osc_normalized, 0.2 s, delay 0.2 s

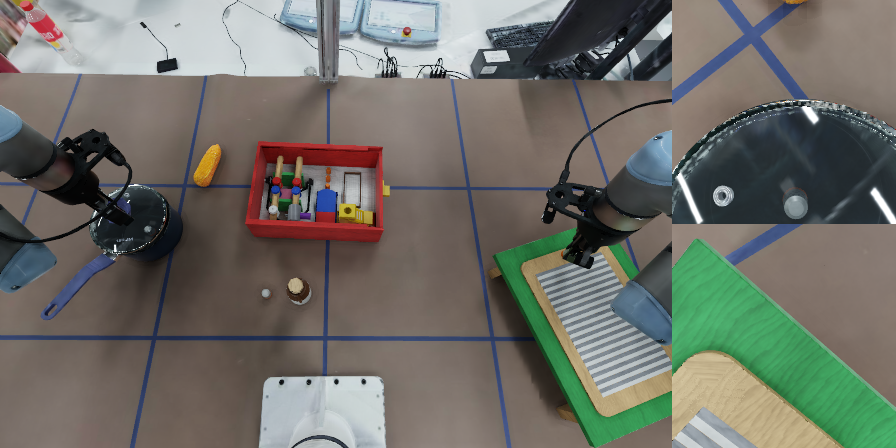R 367 -524 155, -13 -22 -97, 86 -51 0, 20. L 464 451 141, 0 0 -100, -62 -79 0, 63. Camera 188 -20 788, 36 -1 -93, 0 -100 1

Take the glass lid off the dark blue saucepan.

[0.000, 0.000, 0.000, 0.000, 0.000, 0.000, 1.00, 0.000, 0.001, -0.003, 0.000, 0.000, 0.000, 0.48]
